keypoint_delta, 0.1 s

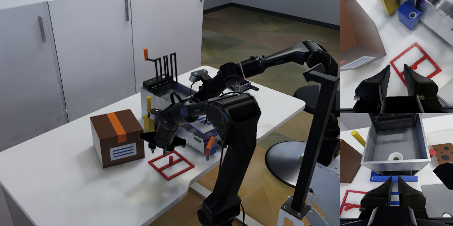R 89 638 1106, -49 77 41, 74 11 67, 12. L -33 691 910, -19 88 44, 98 20 2, 31. Camera 762, 0 52 86, 100 0 0

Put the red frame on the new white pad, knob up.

R500502499508502509491499494 L504491496522502488529512495
